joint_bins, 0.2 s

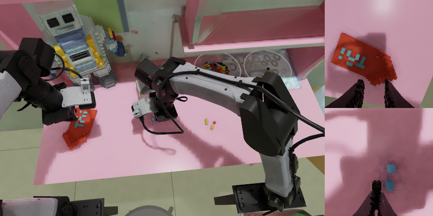R joints 45 123 97 -60 -8 -57, 282 6 40, -7 13 -99, 98 21 -4, 6. L joints -6 87 77 -78 8 72, 261 261 159, 2 -13 -99, -98 -19 1, 24. Camera 2 24 704, 43 -4 -90, -9 -100 0

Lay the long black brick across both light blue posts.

128 128 127 129 128 128 5 128 128 128 128 128 128 66
